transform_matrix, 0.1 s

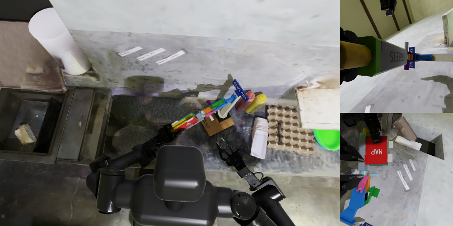R 255 -208 351, 75 66 0, 62 -70 37, 23. L 331 -8 293, 41 -67 61, 85 53 1, 32. Camera 37 29 1284, 34 2 -94, 8 -100 1
right matrix: -0.242 0.615 0.750 0.255 0.273 -0.699 0.661 -0.208 0.931 0.365 0.001 0.351; gripper: 0.023
left matrix: 0.337 0.846 0.414 0.331 -0.514 0.534 -0.671 -0.008 -0.789 0.013 0.615 0.293; gripper: 0.032

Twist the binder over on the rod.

right matrix: -0.240 0.616 0.751 0.255 0.274 -0.699 0.661 -0.208 0.931 0.364 0.000 0.351; gripper: 0.024
left matrix: 0.352 0.845 0.402 0.332 -0.538 0.534 -0.652 -0.010 -0.766 0.013 0.643 0.286; gripper: 0.000
